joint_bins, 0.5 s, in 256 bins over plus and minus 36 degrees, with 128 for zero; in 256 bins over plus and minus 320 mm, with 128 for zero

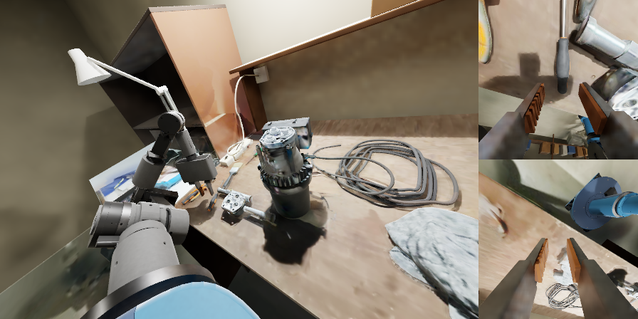R joints 72 63 -79 -47 -117 17, 369 -270 242, 0 0 -100, -73 68 0, 20. L joints -61 -14 -116 -110 132 -64, 256 560 66, -13 -11 -99, 67 -74 0, 36. Base. Head 57 42. Camera 206 37 441, 35 79 -50, 77 -55 -32

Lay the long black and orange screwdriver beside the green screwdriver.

128 128 128 128 128 128 73 139 126 127 128 120 132 161 128 128 128 128 128
